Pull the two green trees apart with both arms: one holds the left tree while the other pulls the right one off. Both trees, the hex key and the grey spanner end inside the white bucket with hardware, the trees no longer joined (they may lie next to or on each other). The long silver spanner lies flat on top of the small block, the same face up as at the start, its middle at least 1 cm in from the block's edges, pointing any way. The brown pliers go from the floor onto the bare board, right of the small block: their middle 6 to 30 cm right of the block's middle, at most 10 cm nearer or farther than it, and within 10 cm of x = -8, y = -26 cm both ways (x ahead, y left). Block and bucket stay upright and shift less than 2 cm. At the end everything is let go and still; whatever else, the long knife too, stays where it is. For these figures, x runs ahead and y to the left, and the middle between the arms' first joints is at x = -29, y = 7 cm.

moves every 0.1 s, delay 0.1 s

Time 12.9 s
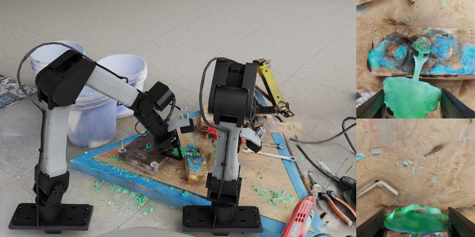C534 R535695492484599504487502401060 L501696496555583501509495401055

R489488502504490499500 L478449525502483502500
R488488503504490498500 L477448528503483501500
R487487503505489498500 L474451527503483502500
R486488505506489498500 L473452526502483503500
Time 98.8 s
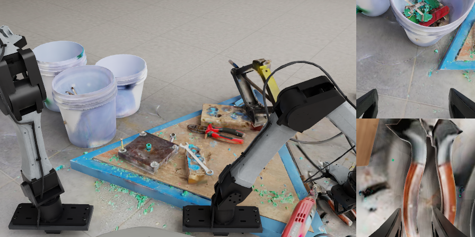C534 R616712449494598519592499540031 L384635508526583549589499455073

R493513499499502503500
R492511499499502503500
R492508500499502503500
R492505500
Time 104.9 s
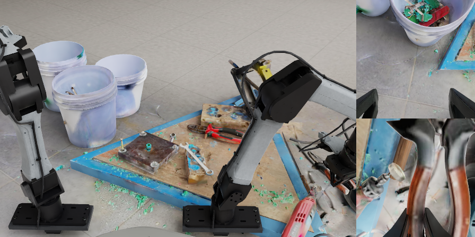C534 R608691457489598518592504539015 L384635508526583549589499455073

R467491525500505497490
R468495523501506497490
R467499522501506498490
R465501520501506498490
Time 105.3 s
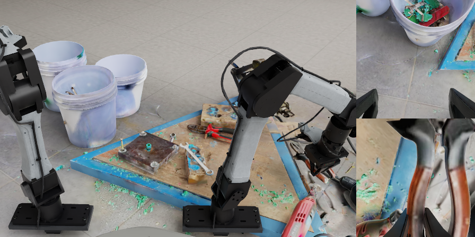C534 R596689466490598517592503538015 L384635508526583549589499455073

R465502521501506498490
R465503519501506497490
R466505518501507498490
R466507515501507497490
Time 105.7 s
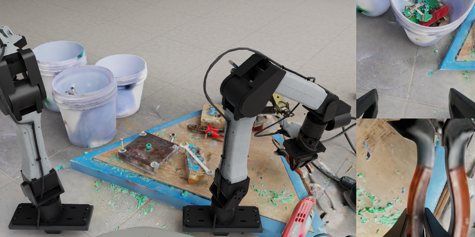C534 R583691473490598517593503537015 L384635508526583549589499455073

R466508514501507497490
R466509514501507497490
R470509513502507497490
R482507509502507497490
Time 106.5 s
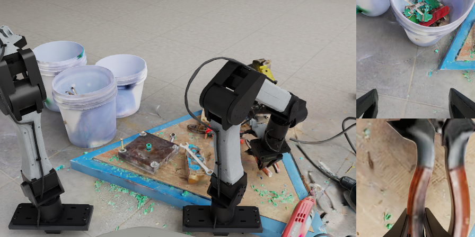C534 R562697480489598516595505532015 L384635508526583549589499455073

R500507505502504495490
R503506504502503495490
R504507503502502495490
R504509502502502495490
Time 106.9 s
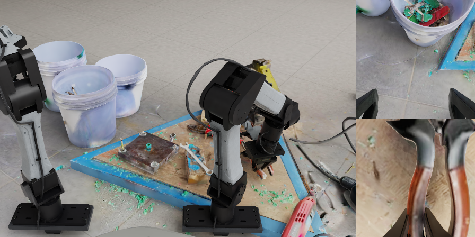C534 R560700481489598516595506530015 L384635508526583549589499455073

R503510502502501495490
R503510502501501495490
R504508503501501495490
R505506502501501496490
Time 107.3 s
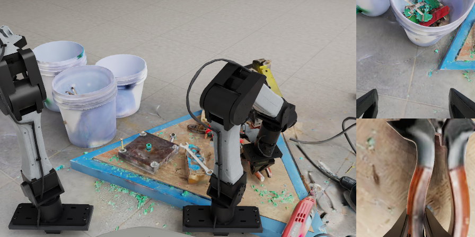C534 R559702481490598517595505530015 L384635508526583549589499455073

R506505501501501496490
R506504500500501496490
R506504499500501496490
R506504499500501497490
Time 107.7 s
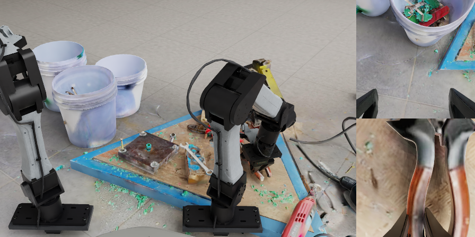C534 R559702482491598518595504530015 L384635508526583549589499455073

R505504499500501497490
R505504498500501497490
R504503498
R503501499
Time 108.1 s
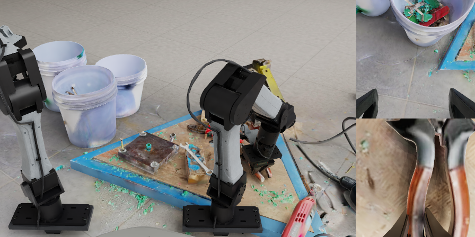C534 R559703482492598518595503530015 L384635508526583549589499455073

R502499500
R502499501
hold
hold
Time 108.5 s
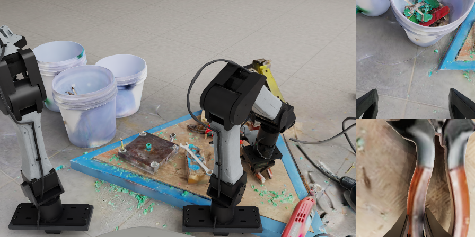C534 R560704482493598518596501530015 L384635508526583549589499455073

R500499500500500500515
R500499500500500500515
R500499500500500500513
hold
hold
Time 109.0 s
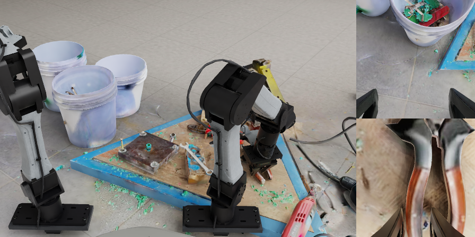C534 R560704482494598518596501530028 L384635508526583549589499455073

hold
R499493499
R499486499
R500473499
R500465498
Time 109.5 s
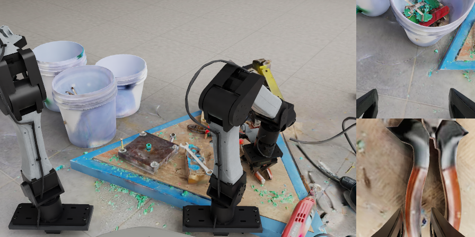C534 R560701482495598519596499530028 L384635508526583549589499455073

R498460496
R495461492497500503500
R493469490496500504500
R493476489495500504500
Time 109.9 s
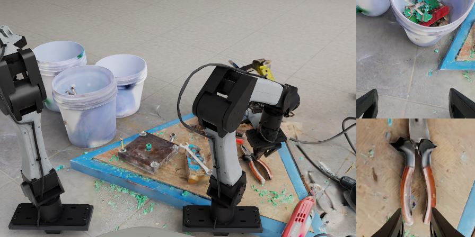C534 R562688484497598522596496529028 L384635508526583549589499455073

R493487490496499504500
R494494492496499503500
R495499494497499502500
R497499496
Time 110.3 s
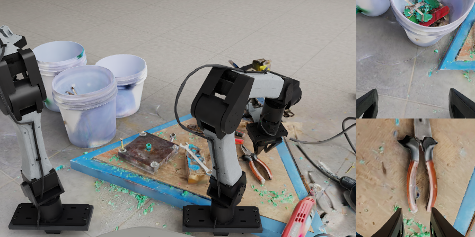C534 R561684482495598519596499529028 L384635508526583549589499455073

R498499498
R499499498
hold
hold
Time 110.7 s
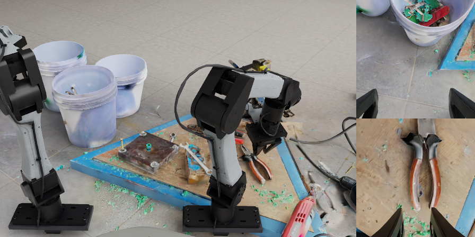C534 R560684481494598518596501529028 L384635508526583549589499455073

hold
hold
hold
hold
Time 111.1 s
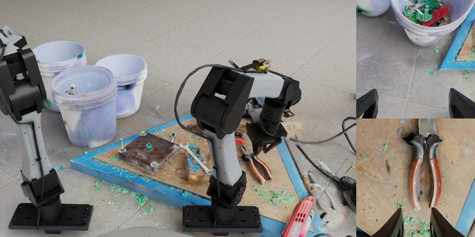C534 R560684481494598518596501529028 L384635508526583549589499455073

hold
hold
hold
hold
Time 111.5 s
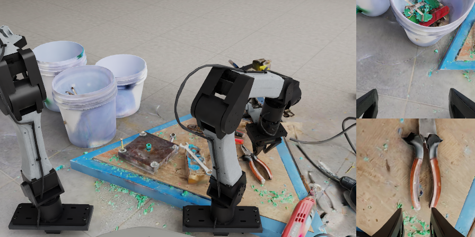C534 R560684481494598518595501530028 L384635508526583549589499455073

hold
hold
hold
hold
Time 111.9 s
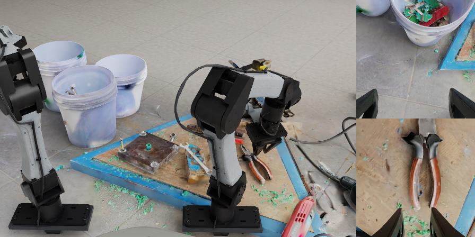C534 R560684481494598518595501530028 L384635508526583549589499455073

hold
hold
hold
hold
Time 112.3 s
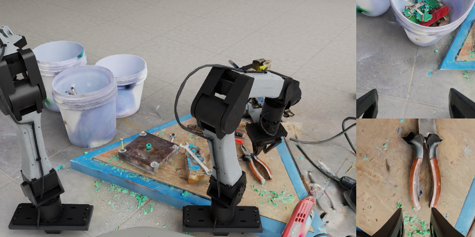C534 R560684481494598518595501530028 L384635508526583549589499455073

done
